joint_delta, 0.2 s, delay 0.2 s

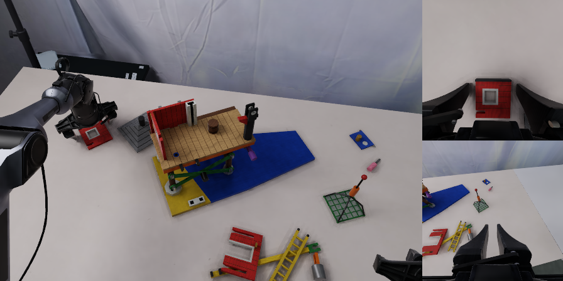R joints -30 39 -29 19 45 -29, 197 -354 216, 70 -14 -70, -19 -98 1, 16. L joints 5 140 -107 13 51 -45, 521 382 16, 22 21 -95, 67 -74 0, 96. Camera -16 -55 734, 60 10 -79, 16 -99 0

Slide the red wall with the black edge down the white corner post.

R500500500500500500501 L501501498499502502497
